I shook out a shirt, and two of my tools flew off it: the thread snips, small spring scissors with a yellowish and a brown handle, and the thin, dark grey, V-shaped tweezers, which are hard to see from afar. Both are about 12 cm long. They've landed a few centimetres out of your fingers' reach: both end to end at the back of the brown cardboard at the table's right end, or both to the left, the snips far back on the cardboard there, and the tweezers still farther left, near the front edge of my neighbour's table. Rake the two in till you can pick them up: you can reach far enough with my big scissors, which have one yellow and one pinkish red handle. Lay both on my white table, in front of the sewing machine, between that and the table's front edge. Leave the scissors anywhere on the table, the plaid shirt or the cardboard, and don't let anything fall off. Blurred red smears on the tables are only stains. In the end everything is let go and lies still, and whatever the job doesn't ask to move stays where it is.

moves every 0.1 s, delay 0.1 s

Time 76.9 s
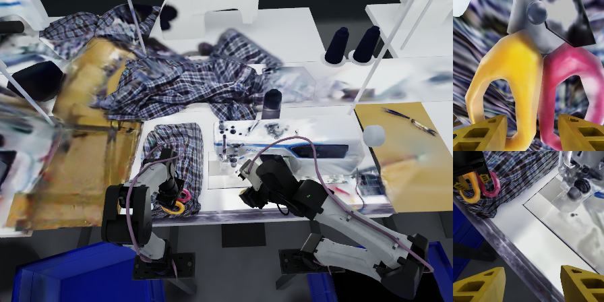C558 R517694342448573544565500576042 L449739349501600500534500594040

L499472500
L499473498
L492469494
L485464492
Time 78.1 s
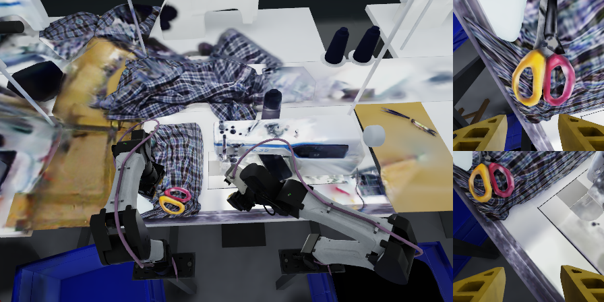C558 R506701342445574539558500582042 L437711348501600502533498594040

R462508505503494505500 L479475497500509503500
R462506505503493506500 L480480498500512505500
R459506505504492506500 L479484499500515506500
R453510504503491506500 L474482503502516507500
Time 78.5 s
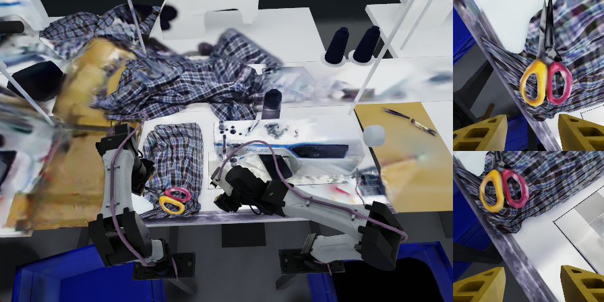C558 R495706342441573535552501585042 L431703347499600504539497592040

R460506503503492505500 L478485504502513507500
R458500505504492507500 L478486506502514507500
R453495507505492508500 L478487507502515507500
R446499507505490509500 L474486509503516508500
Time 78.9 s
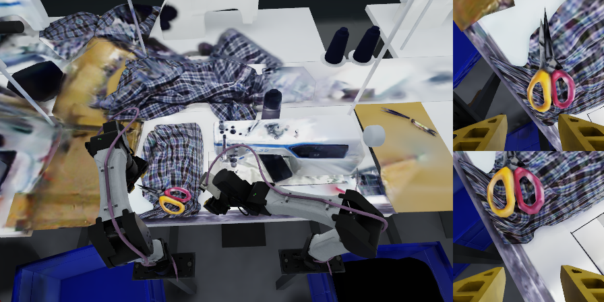C558 R483713343438573530545501589042 L424698348494599509551495586040

R456499504504492507500 L478490508502514507500
R459503505503492507500 L477489510502515507500
R458504507503493507500 L473487512503517508500
R456507509503494507500 L472486513504517508500
